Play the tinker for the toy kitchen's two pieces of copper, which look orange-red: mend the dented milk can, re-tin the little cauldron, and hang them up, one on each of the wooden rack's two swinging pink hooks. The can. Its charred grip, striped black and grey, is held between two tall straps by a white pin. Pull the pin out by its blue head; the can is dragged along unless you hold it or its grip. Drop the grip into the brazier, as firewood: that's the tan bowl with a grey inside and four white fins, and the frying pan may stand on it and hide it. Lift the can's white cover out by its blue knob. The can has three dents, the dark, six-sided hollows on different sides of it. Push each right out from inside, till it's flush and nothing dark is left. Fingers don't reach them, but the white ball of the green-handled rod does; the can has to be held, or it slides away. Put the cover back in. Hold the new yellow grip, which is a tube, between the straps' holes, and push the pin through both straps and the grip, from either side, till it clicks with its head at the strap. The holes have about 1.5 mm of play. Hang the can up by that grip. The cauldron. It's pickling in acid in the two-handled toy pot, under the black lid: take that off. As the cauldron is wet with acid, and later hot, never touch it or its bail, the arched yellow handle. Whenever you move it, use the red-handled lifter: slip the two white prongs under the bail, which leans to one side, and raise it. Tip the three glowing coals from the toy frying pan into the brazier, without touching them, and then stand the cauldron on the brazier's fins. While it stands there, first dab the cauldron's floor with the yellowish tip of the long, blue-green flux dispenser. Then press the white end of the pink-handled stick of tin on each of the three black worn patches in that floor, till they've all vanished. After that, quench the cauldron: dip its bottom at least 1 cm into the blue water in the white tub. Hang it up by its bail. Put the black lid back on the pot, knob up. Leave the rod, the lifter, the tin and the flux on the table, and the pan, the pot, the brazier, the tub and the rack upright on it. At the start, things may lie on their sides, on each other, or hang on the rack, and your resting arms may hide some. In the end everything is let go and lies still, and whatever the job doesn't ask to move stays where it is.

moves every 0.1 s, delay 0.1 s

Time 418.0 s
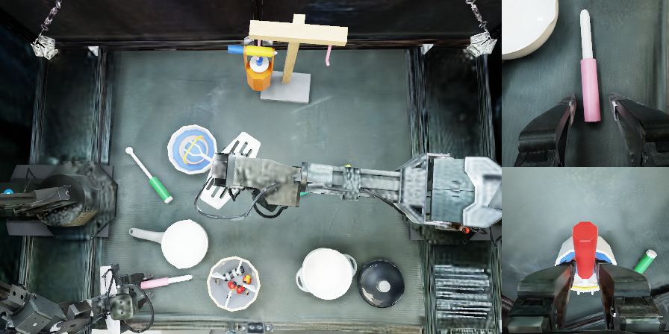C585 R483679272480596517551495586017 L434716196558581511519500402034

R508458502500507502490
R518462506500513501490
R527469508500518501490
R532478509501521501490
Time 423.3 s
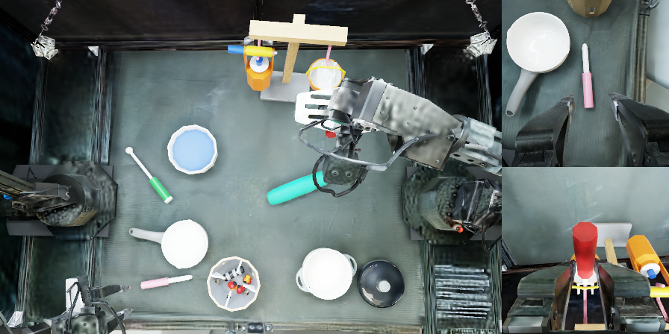C585 R542648292505596528600496495017 L432687196558581511519500402036

R501496507
R501499509
R502500510
R502501510
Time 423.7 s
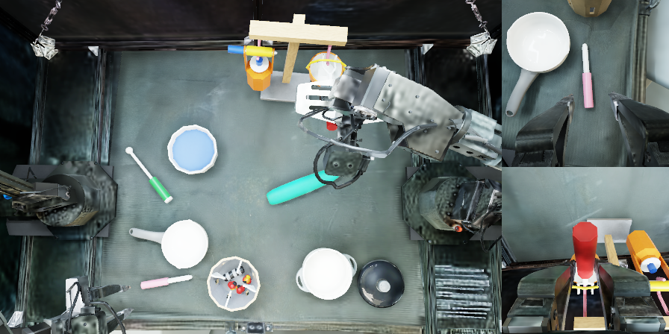C585 R542647295505596528600496496017 L432687196558581511519500402036

R501501508
R500500507
R500503503
R500506501
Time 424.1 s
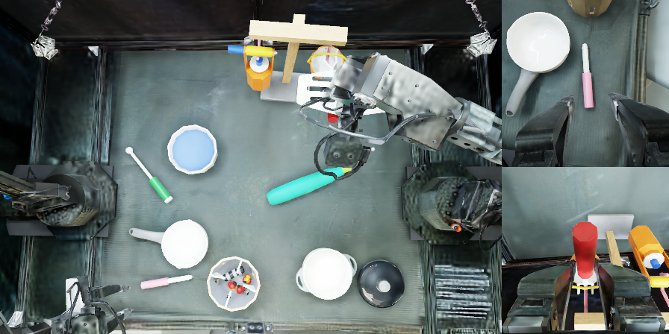C585 R542647298505596528600496495017 L432687196558581511519500402036

R500510499
R502514498
R502515497
R502514497
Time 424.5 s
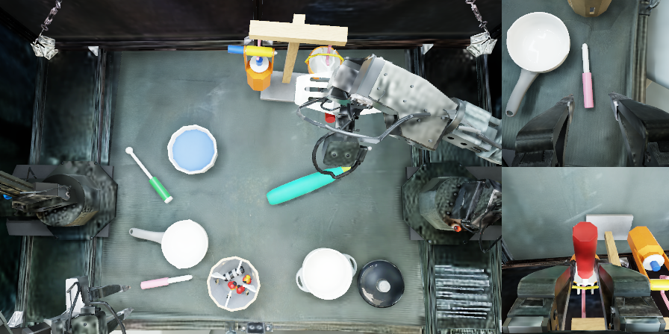C585 R542650299505596528600496496017 L432687196558581511519500402036

R502512497
R502511497
R503510497
R503509497
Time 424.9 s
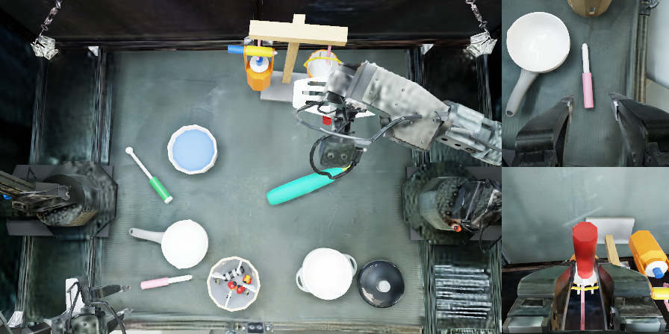C585 R541654299505596528600496496017 L432687196558581511519500402036

R503508497
R503509496
R503505496
R503502497
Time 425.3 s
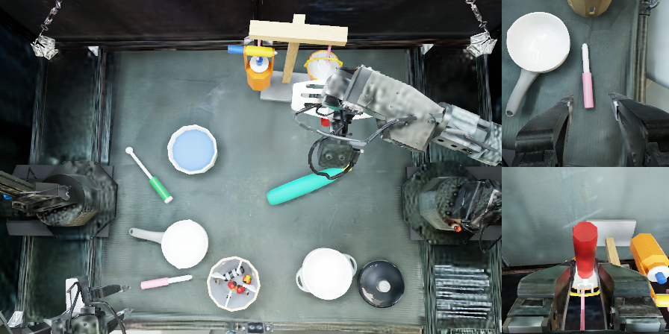C585 R541657299505596528600496496017 L432687196558581511519500402036

R503500497
R503500496
R503500497
R503500496
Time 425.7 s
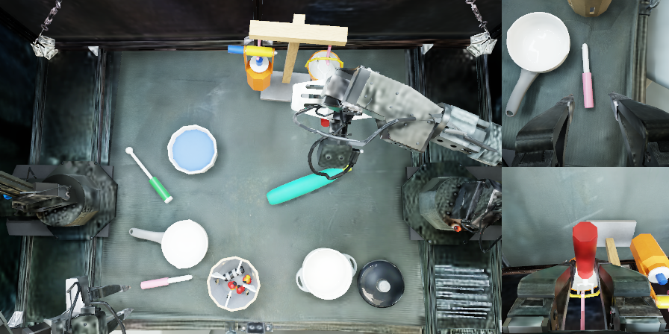C585 R542657299505596528600496496017 L432687196558581511519500402036

R502500497
R501500498
hold
hold
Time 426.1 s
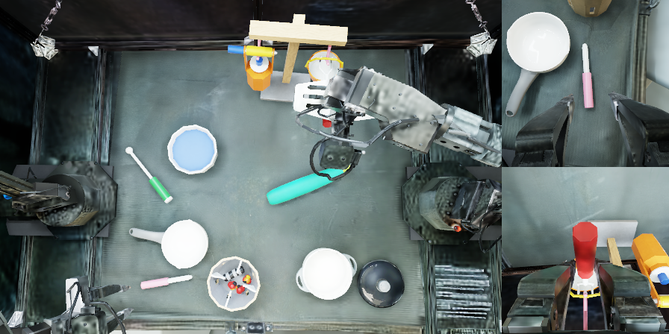C585 R542657298505596528600496495017 L432687196558581511519500402036

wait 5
R499501496
R500504493
R498503488
R497502485
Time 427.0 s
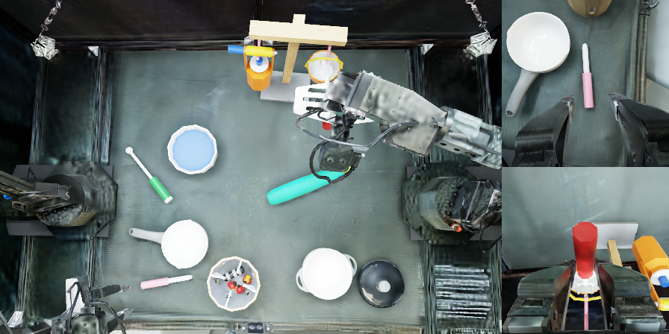C585 R542658297505596527600496495017 L432687196558581511519500402036

R498501483
R499500483
R498499477
R497499472
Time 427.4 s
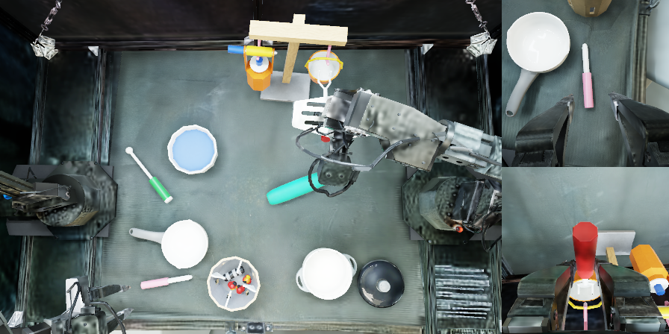C585 R542658291504596527600497495017 L432687196558581511519500402036

R507504471503501499490
R518507474505502498490
R529512485508503498490
R534515495510503498490
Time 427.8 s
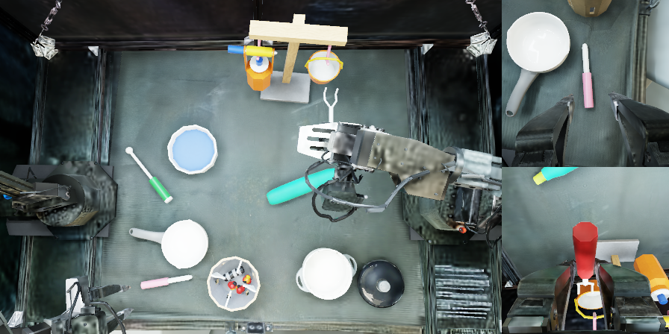C585 R546659281506595530600496492017 L432687196558581511519500402036

R537517501511503498490
R526514502508502498490
R522519506508502498490
R521526510510502498490
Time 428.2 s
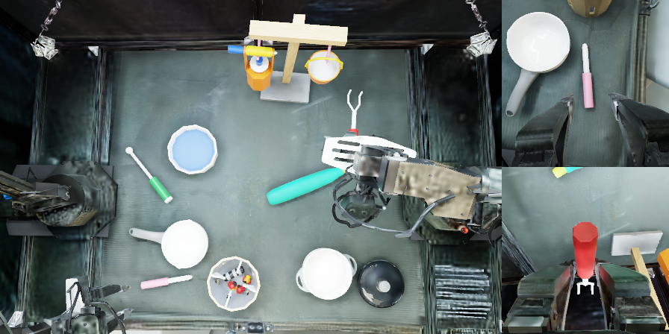C585 R557664280509591540599496487017 L432687196558581511519500402036

R523531513512502498490
R516522510509501498490
R508525512507501498490
R502531517507501498490
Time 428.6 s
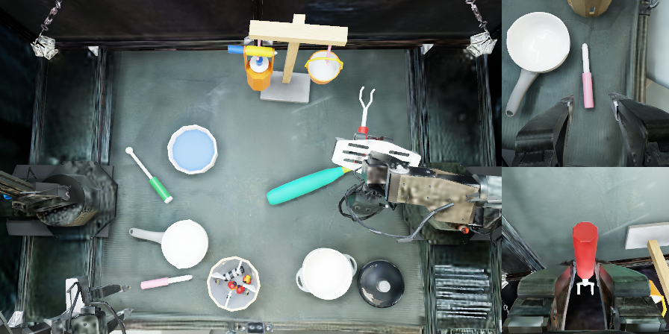C585 R564672283510586550599498483017 L432687196558581511519500402036

R501538521508501497490
R501530517505501497490
R501531517504502496490
R500535518504502497490
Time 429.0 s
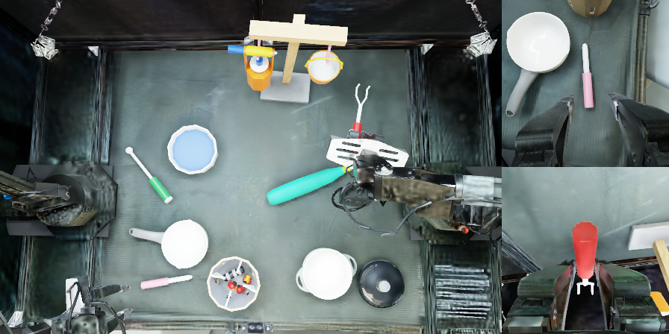C585 R564682288511582556598499482017 L432687196558581511519500402036

R500540520503501496490
R500531516502500497490
R502532513502500497490
R503535510501500497490
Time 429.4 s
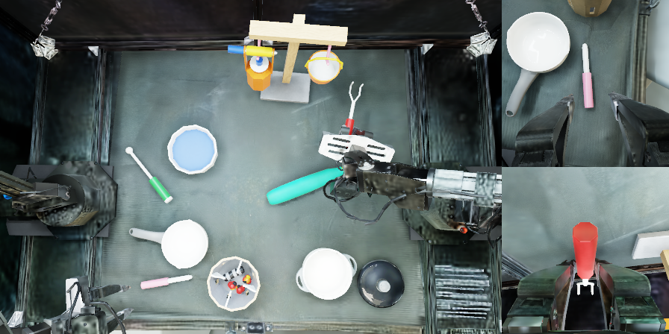C585 R563693292513580558598498480017 L432687196558581511519500402036

R504535509501500496490
R504526508500500497490
R505523506500500497490
R504521504
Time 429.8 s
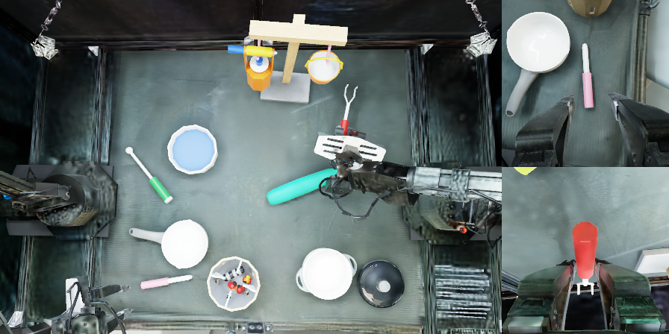C585 R562702294514580559598498481017 L432687196558581511519500402036

R504519503
R505517503
R505514503
R504513503
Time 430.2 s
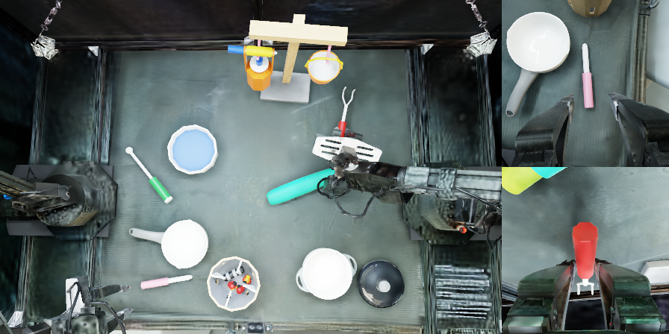C585 R562707294514580559598498480017 L432687196558581511519500402036

R504513503
R505513502
R505512502
R505509503
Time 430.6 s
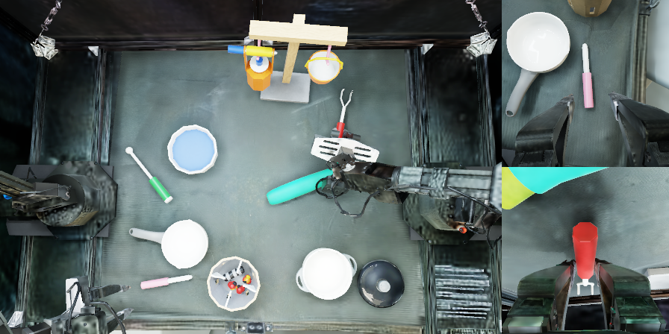C585 R562710295514580559598498480017 L432687196558581511519500402036

R505506503
R506505503
R505505503
R505504502
R505504503
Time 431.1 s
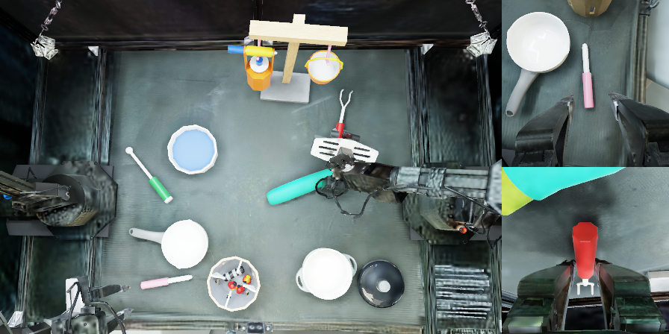C585 R562711295514579559598497481017 L432687196558581511519500402036

R505503502
R503502501
hold
hold
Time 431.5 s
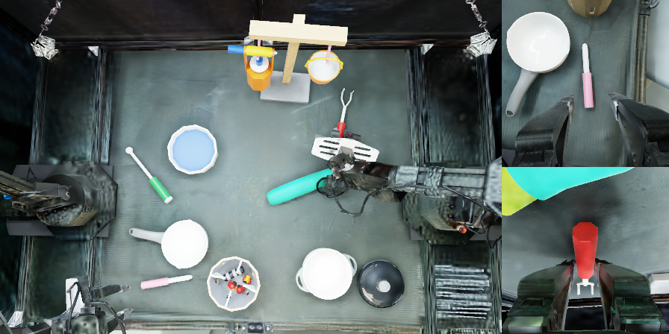C585 R563712295515579559598496481017 L432687196558581511519500402036

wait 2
R501500500500501500535
R500500500500500500535
R500500500500500500528
R499500500500500500508
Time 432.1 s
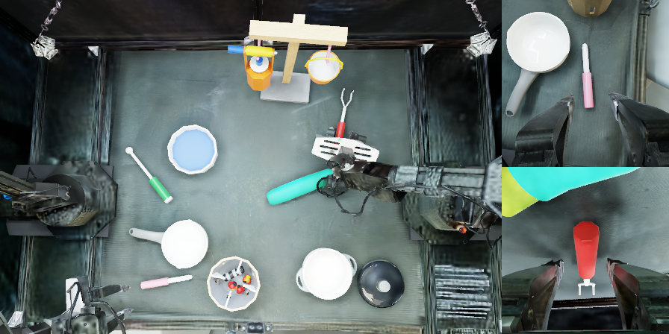C585 R563712295516579559598496480047 L432687196558581511519500402036

hold
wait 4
R500485498
R497470495
R490458483499497502500
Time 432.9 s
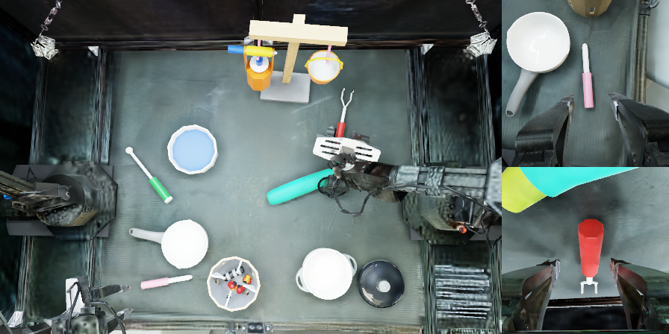C585 R564710295517579559598494479051 L432687196558581511519500402036

R481454470497494504500
R479465461496492504500
R479477459495491504500
R480485459495491504500
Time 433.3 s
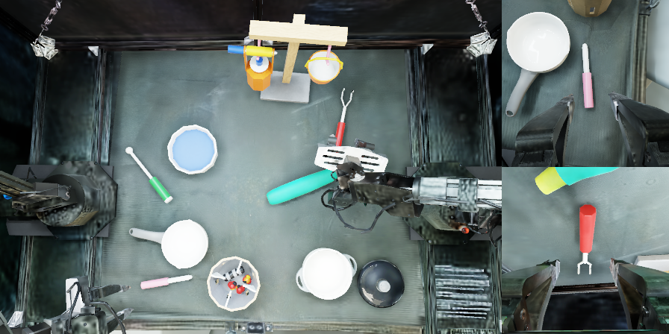C585 R561698286513581557599495485051 L432687196558581511519500402036

R486490473497494503500
R488490471496493503500
R488489466495492503500
R487488458494490503500
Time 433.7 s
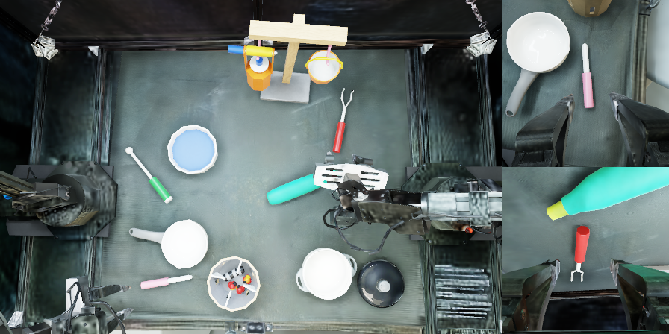C585 R558696276508584553600495493051 L432687196558581511519500402036

R489490470496493503500
R491491470495493502500
R493491465494491502500
R492489456493489502500
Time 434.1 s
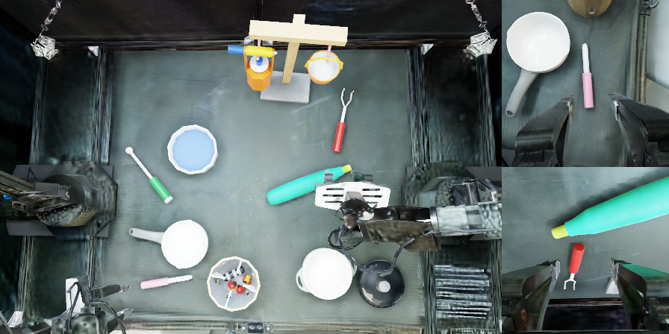C585 R556694265503587549600496502051 L432687196558581511519500402036

R493491468495492502500
R496493469495492502500
R498493464493491502500
R500493456492489501500
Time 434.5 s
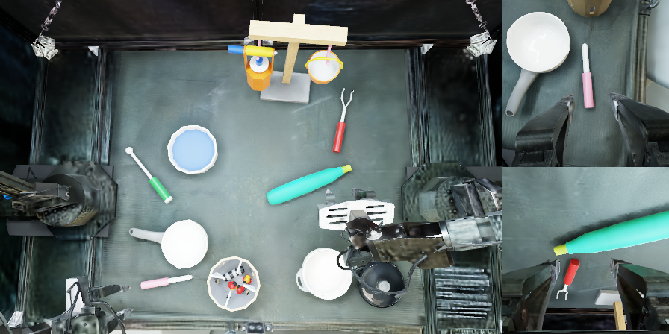C585 R556693255498590543599496512051 L432687196558581511519500402036

R499494468495492501500
R501495469495492500500
R504495463493490500500
R505496455492488500500
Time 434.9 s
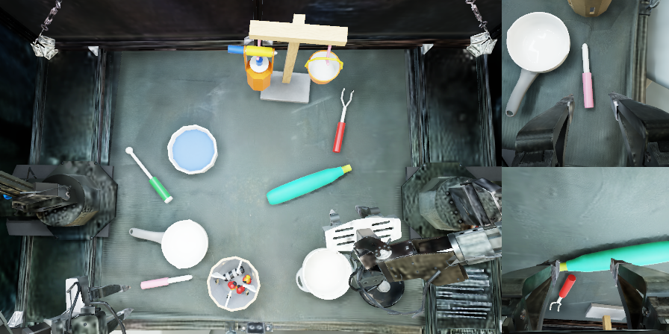C585 R558692245496593537598496521051 L432687196558581511519500402036

R502495468494491501500
R505496469494491500500
R508498465493490499500
R512499457492487499500
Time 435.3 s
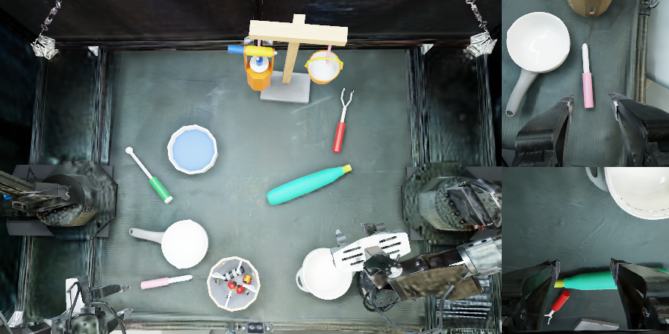C585 R561693235494595530595495532051 L432687196558581511519500402036

R508499469494491500500
R510499470494491499500
R515501467493490498500
R520502460492487498500
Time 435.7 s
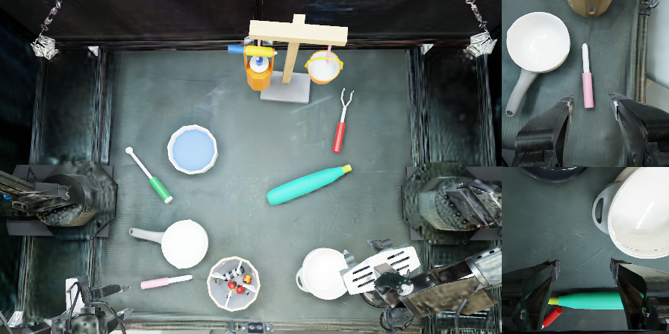C585 R564693224494597523590496543051 L432687196558581511519500402036

R514501471494491499500
R516501474494491498500
R520502473494491497500
R524502469494489497500
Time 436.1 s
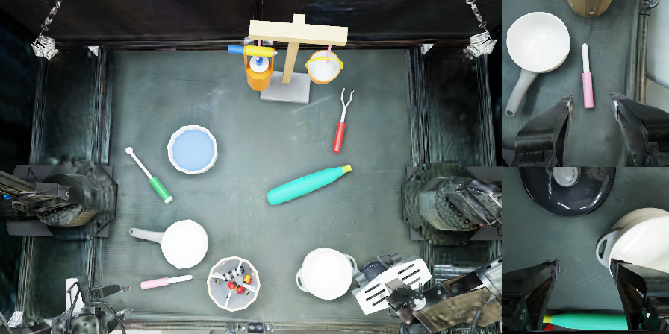C585 R570694215495599516585496552051 L432687196558581511519500402036

R520501474495491498500
R517501479496492498500
R514500482496494498500
R514500485496494498500
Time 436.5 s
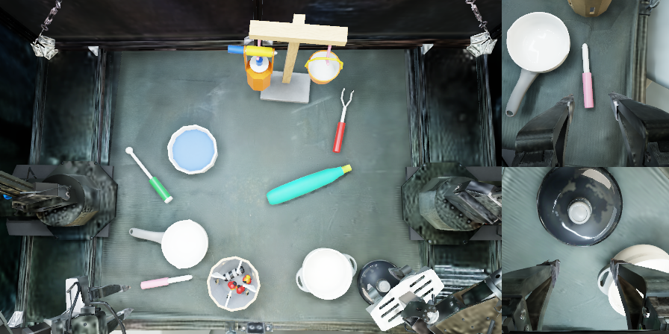C585 R576695208497599511579496561051 L432687196558581511519500402036

R511500487496495498500
R510499489497496499500
R508499490498497499500
R509499490498496499500
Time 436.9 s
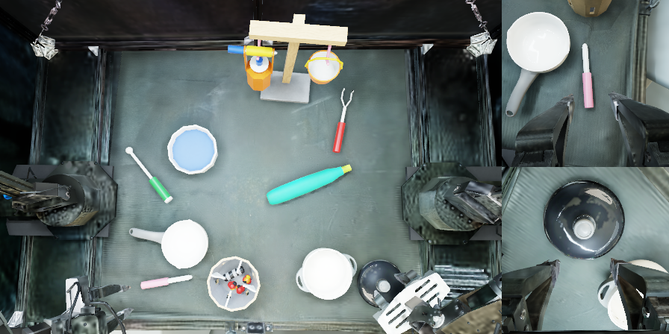C585 R579696205498600508576496564051 L432687196558581511519500402036

R508499490497496499500
R508499490497496500500
R506500492498498500500
R504499493
